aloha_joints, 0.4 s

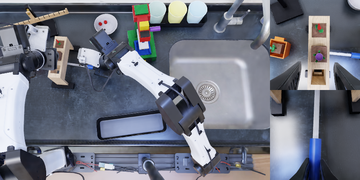R joints 43 127 102 -38 -16 -36, 358 152 54, 10 48 -87, 99 -14 4, 16. L joints 12 82 70 -47 9 15, 360 295 170, 50 -5 -87, -9 -100 0, 48. Camera 60 0 885, 24 0 -97, 1 -100 0
[0.205, 1.437, 1.226, -0.828, 0.151, 0.264, 0.50, 0.754, 2.222, 1.783, -0.669, -0.274, -0.631, 0.17]

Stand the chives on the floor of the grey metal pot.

[0.182, 1.444, 1.137, -0.684, 0.137, 0.234, 0.51, 0.754, 2.222, 1.783, -0.669, -0.274, -0.628, 0.00]
